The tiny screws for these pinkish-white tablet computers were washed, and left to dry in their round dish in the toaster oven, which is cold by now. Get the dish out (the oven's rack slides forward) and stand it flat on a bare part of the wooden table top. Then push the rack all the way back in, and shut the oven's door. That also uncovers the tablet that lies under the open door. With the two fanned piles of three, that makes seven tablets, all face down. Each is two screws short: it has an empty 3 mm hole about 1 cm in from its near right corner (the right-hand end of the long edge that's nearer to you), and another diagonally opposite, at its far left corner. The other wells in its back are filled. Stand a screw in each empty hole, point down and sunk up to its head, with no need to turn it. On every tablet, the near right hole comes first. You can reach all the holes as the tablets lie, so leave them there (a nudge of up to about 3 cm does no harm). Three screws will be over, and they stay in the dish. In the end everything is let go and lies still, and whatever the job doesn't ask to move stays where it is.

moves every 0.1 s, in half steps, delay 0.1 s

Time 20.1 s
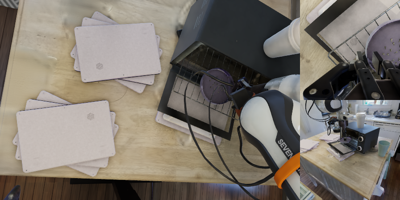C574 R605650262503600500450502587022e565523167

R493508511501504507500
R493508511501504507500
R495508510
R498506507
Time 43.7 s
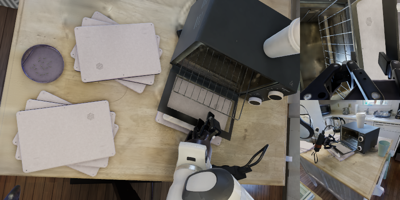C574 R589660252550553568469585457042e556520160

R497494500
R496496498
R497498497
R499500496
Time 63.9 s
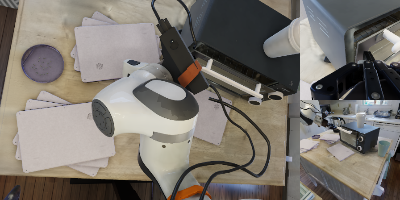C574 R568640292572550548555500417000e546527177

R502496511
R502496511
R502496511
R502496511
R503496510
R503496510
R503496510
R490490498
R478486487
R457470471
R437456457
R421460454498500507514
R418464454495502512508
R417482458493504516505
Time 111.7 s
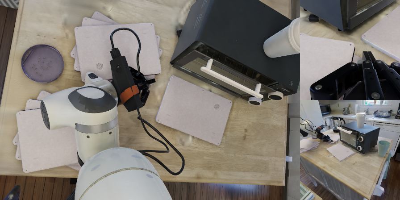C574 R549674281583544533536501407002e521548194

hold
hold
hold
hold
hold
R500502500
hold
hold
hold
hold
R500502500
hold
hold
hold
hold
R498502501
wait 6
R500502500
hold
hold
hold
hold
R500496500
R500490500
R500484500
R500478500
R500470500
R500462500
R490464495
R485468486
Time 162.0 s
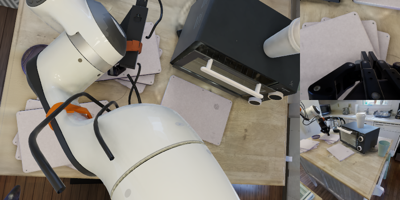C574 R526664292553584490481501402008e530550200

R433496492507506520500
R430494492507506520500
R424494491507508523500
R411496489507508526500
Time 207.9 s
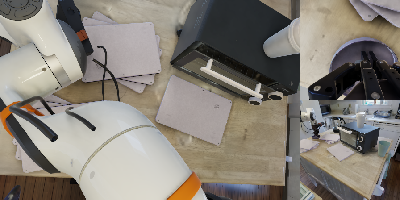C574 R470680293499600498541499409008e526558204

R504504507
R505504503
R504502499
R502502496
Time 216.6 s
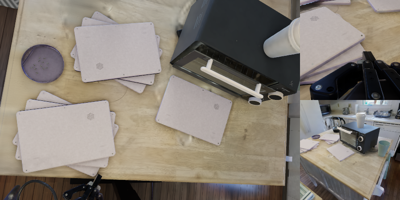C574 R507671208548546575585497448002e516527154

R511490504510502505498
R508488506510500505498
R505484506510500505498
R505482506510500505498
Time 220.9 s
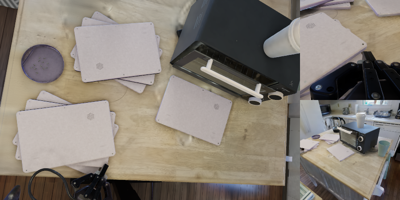C574 R512673215547544576585500447002e514529158

R498504501
hold
hold
hold
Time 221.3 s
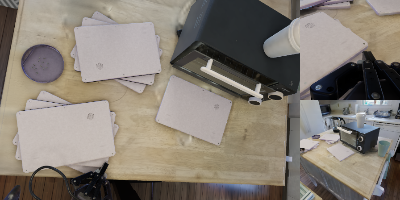C574 R512674216548544576585500447002e514530159

hold
R502498499
R502498499
hold
R502500499
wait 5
R503500500
R503502500
hold
hold
hold
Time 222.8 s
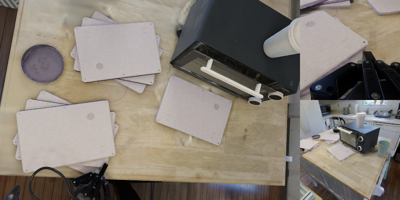C574 R511674215548544576585501447002e513530159

hold
hold
hold
R498500501
hold
hold
R498502501
hold
hold
hold
R498502501
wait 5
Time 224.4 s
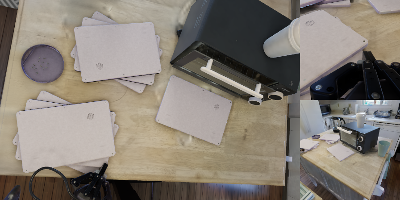C574 R511675215547544576585500447002e513530159

hold
R500500500
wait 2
R500500500500500500514
R500500500500500500512
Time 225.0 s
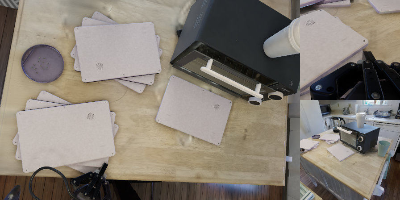C574 R511675216548544576585500447003e513530160

R500500500500500500510
R499498498
R499496498
R499492498
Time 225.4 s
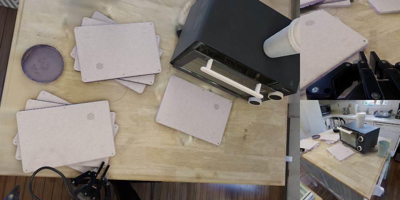C574 R511675216547544576585501447014e513530159

R496480493493500504500
R491470487487500509500
R485462473472500516500
R483460459460500524500
R485454449452500528500
R487450445449500530500
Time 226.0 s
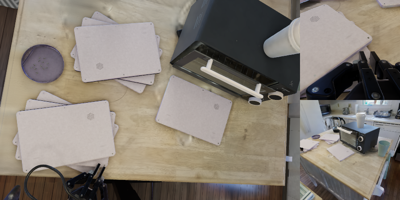C574 R507673214544555571585501447014e520526156

R495458454463498521500
R503468466476498515500
R508482472487498509500
R508496475488500505500
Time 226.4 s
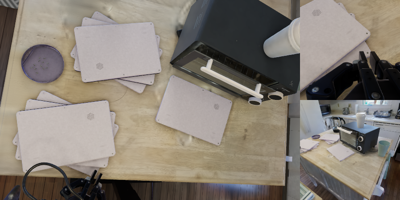C574 R505668211538568562585501447014e534519149

R507500478490500503500
R504502480490500503500
R504498486493500504500
R503494492
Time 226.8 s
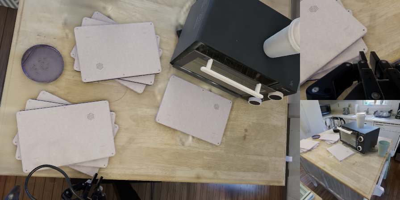C574 R506668208537571560585500447014e537519148

R503494497
R502496499
hold
hold
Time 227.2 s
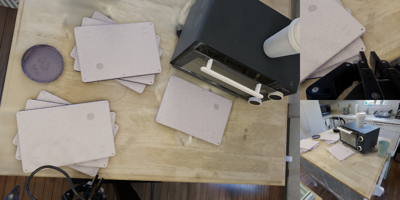C574 R506667208536572559585501447014e539518146

hold
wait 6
R490496522497502503494
R480488544494504508494
R466488568488506513500
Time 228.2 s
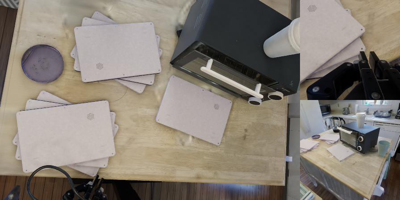C574 R506667208536573559585501447010e539518146

R458490586486508517500
R456492593486508517500
R454500594485508516500
R453506593485508516500
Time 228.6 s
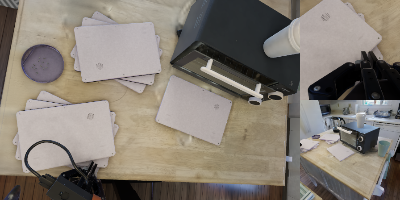C574 R501664219532579552582505443008e540518149

R450510593482510516500
R450512595482510516500
R449514597482508516500
R449514597483508514500
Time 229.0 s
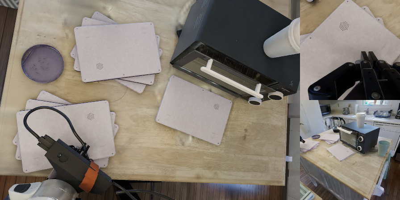C574 R496664231527585544578507438008e538520154

R450514595483508514500
R447516595483508514500
R447516595483508514500
R447516595483508514500
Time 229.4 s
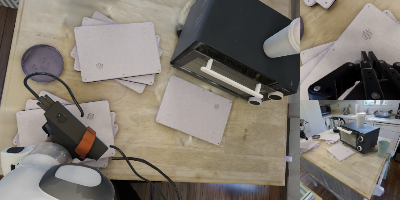C574 R490663246521592534573508433008e534523163

R444518595483508514500
R442518592482506513500
R441518590482506513500
R442518589481508511500
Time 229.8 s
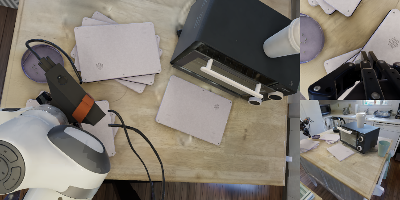C574 R484663260514596526569510428008e531527172

R442518586479510510500
R442518586477510510500
R441518585475508508500
R443518581475508508500
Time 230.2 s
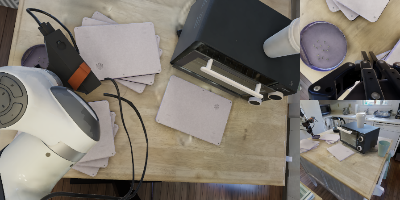C574 R478663274508598518564509424008e529533181

R451518560480506507500
R455522549481504506500
R459524538483504504500
R461522531484504503500
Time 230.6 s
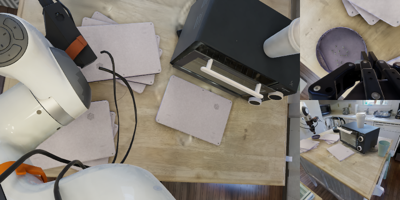C574 R474664284503599511560506421008e527540190

R462520527484502503500
R464518520487502503500
R469518516489500502500
R472516511489500502500
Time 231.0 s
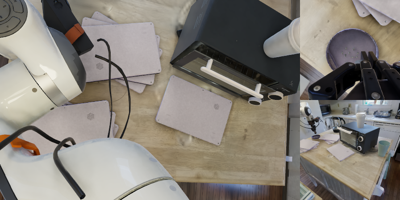C574 R471665290501600507558505419008e526546195

R474516507487500500500
R474514507487500500500
R475514505489500502500
R477512501490500501500
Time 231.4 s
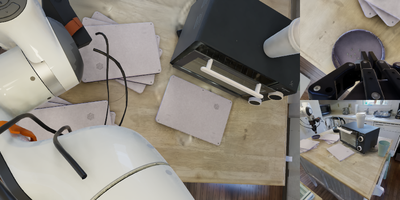C574 R470666293500600505558504418008e526549197

R480512496490500501500
R482512489492500499500
R483510486492498499500
R484510485492498499500
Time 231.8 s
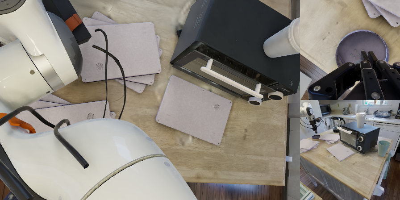C574 R469666294499600504557504418008e525551198

R484508485492498499500
R488508489494498500500
R492506494
R496504498
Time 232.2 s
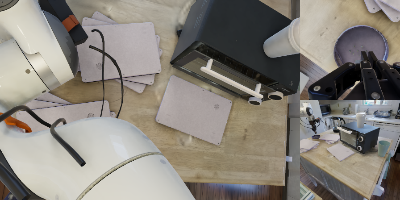C574 R467667292500600501558501418008e525551199

hold
hold
hold
hold
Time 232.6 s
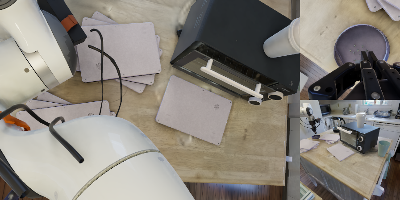C574 R467668292500600501558501418008e525552199

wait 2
R506522500500502500500
R510540502
R514552504500504500500
R511554507
R506544510504504502500
R500536513507504502500
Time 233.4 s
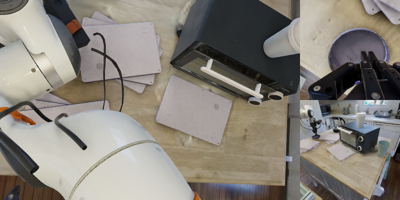C574 R469674292500600498557498418008e525555201

R498528513507502502500
R496524511506502500500
R498520510506502500500
R498518513506502500500
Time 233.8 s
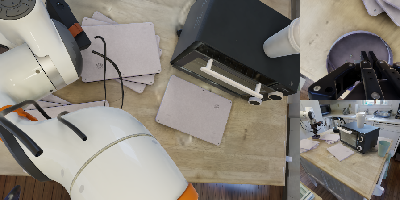C574 R469677292500600498557498418008e525556202

R496516514507502499500
R496514514508502501500
R496512514508502501500
R498510513507502499500
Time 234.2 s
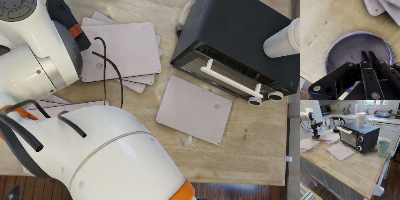C574 R469679291500600498557498418008e525557203

R499508511507502499500
R499508511507502499500
R499508511507502499500
R499508511507502499500
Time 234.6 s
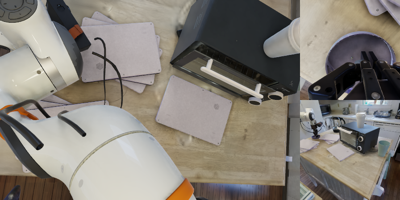C574 R469680292500600498557499418008e524558203

R501508510506502498500
R504506507
R504504505
R503502503
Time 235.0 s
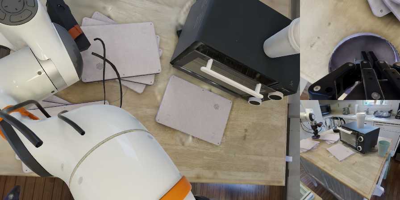C574 R469681293499600500556501417008e524558203

hold
hold
R500500500
R502502499
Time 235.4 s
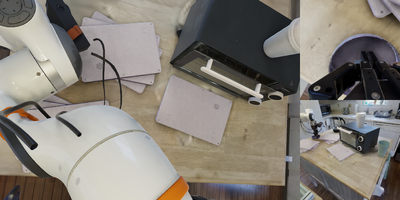C574 R469681293500600501556501417008e524559203

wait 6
R500502500498500501492
R500502500498500501492
R500502500498500501494
hold
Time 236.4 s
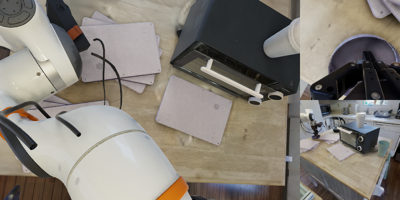C574 R469681293500600501556501417002e524559203

hold
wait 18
R499476496
R499450496
R528424492508498493498
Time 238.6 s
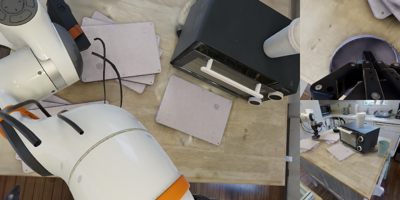C574 R469681293499600500556501417002e524558203

R559398492514498485498
R592408484520496477498
R618428475522496471498
R630452467525498468498
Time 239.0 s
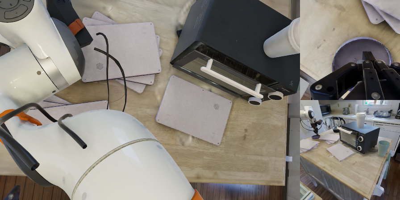C574 R473673295503600505558502418002e525554201

R597468469522500476498
R592474469524498479498
R594472472526498478498
R607470471529498475498
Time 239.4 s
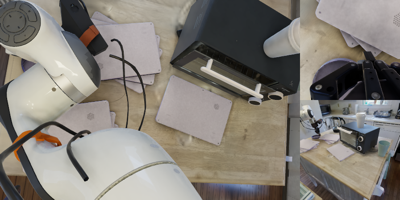C574 R486672293515598512560501420002e527547196

R583468474524500482498
R584468472524498482498
R589466471526498481498
R602468471529498478498
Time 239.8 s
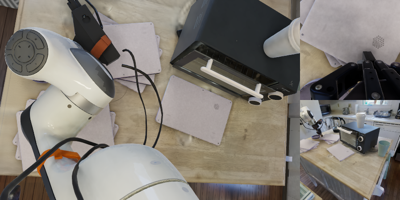C574 R499672291526594521561501421002e527543192

R576470472522498486498
R576470469522498486498
R580468471523496483498
R593468470526496481498
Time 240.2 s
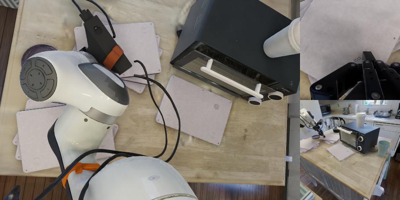C574 R511672290536588530562501422002e527540189

R569472470519498489498
R569472467519498489498
R575472467522496486498
R588472467525496484498
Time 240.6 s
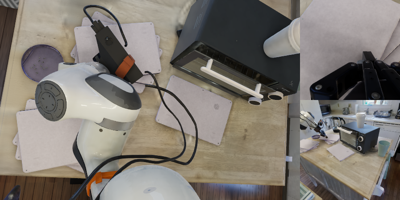C574 R521671289544582537563501423002e527538187

R566476467519496492498
R567478464518496490498
R571476466519496489498
R584474465523496483498
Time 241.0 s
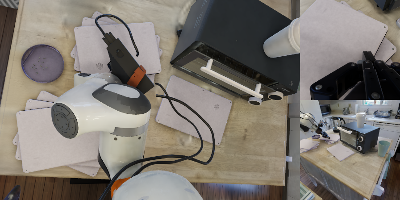C574 R535671288552572545565500424002e526537185

R564476467518498490498
R568476466518498487498
R575474467521498485498
R585474467523498480498
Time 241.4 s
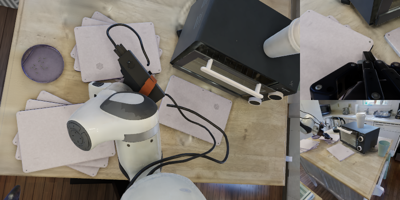C574 R544670286557565551567500425002e526537185

R565480468518498487498
R556490470515498490498
R550496475516498491498
R549500477516496491498
